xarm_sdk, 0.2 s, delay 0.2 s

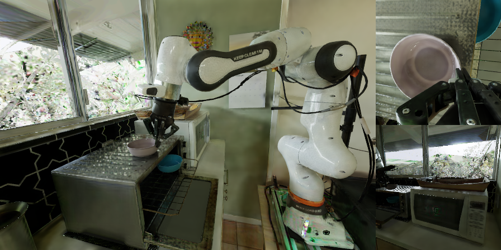R 530 241 297, 27 2 -96, -96 -12 -27, 4. Camera 240 662 476, 37 -90 -22, -93 -37 -4
arm.set_servo_cartesian([530.3, 241.2, 297.4, -164.4, -0.5, -83.1])
arm.set_gripper_position(36)

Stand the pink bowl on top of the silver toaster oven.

arm.set_servo_cartesian([536.6, 245.8, 286.9, -163.7, -0.1, -82.9])
arm.set_gripper_position(4)
